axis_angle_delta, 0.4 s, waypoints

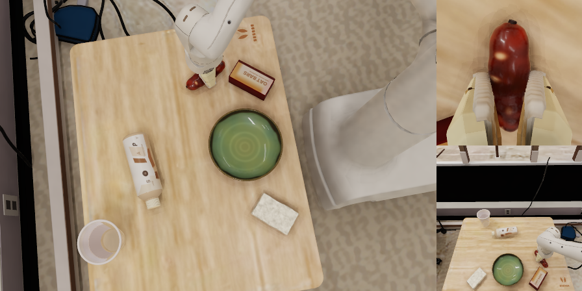R 462 -236 15, 0 0 -100, 44 -90 0, 45. Camera 503 197 1048, -4 -21 -98, -98 18 0

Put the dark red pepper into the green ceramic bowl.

position: 0.0 0.0 1.2; gripper: 2.2
